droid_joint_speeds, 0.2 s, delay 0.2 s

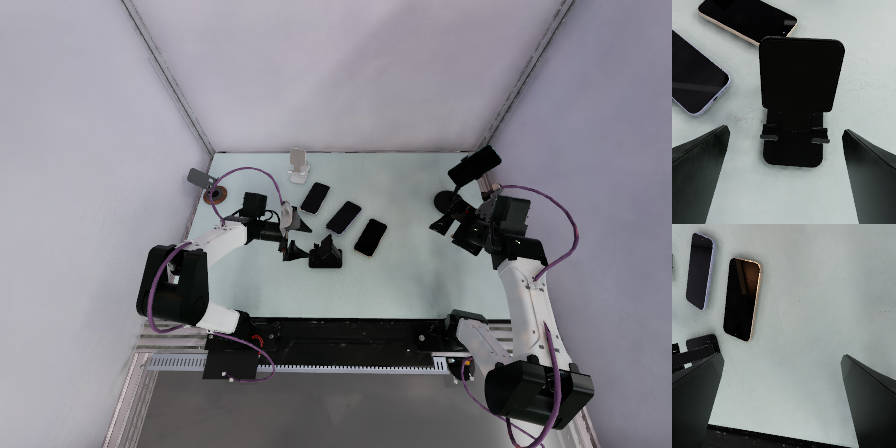R joints -12 54 48 -41 -21 24, 255 -281 185, 70 22 -68, -24 -82 -51, 86. L joints -10 88 45 -20 68 59, 263 115 112, 3 -94 -33, -100 -4 2, 86. Camera -116 13 856, 51 2 -86, 1 -100 -2

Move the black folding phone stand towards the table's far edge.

[0.00, 0.00, 0.00, 0.00, 0.00, 0.00, 0.00, 0.00, -0.01, -0.01, -0.01, 0.00, 0.02, 0.00]
